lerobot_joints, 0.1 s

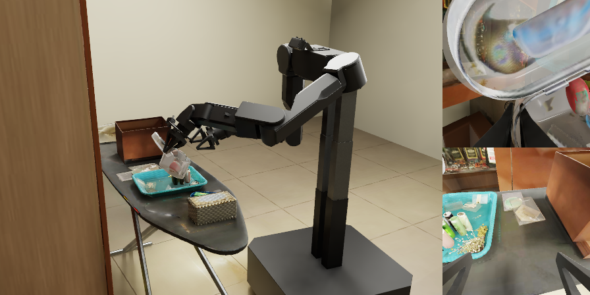R joints 3 5 -2 -104 -6 -1 32, 449 -239 107, 93 -2 -36, -3 -100 -2, 99. L joints 66 -12 -67 63 18 -20 -63, 648 47 202, 68 2 -74, -71 -26 -66, 8. Camera 1033 1686 823, -32 -88 -34, -94 34 0
{"right_j1.pos": 3.3, "right_j2.pos": 4.6, "right_j3.pos": -2.2, "right_j4.pos": -104.1, "right_j5.pos": -5.6, "right_j6.pos": -0.9, "right_j7.pos": 31.8, "right_grip.pos": 99, "left_j1.pos": 65.6, "left_j2.pos": -12.3, "left_j3.pos": -67.2, "left_j4.pos": 63.1, "left_j5.pos": 18.2, "left_j6.pos": -20.5, "left_j7.pos": -63.5, "left_grip.pos": 8}

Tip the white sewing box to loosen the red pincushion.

{"right_j1.pos": 3.3, "right_j2.pos": 4.6, "right_j3.pos": -2.2, "right_j4.pos": -104.1, "right_j5.pos": -5.6, "right_j6.pos": -0.9, "right_j7.pos": 31.8, "right_grip.pos": 99, "left_j1.pos": 64.6, "left_j2.pos": -14.2, "left_j3.pos": -62.9, "left_j4.pos": 62.1, "left_j5.pos": 24.1, "left_j6.pos": -19.9, "left_j7.pos": -66.1, "left_grip.pos": 0}
